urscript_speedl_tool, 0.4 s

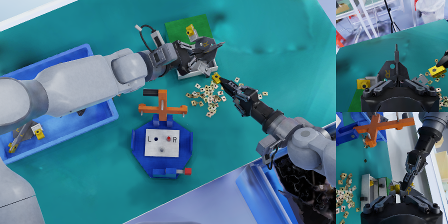R 148 1094 416, -66 24 71, 0 -95 32, 9. L 103 1097 502, 69 59 42, 36 23 -91, 4. Camera 1254, 0 96 29, 100 0 0

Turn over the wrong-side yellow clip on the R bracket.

speedl(in_tool([0.001, -0.001, 0.001, 0.01, 0.00, 1.95]), a=5) # right
rq_move(255) # right
speedl(in_tool([0.000, 0.000, 0.000, 0.00, 0.00, 0.00]), a=5) # left
rq_move(255) # left
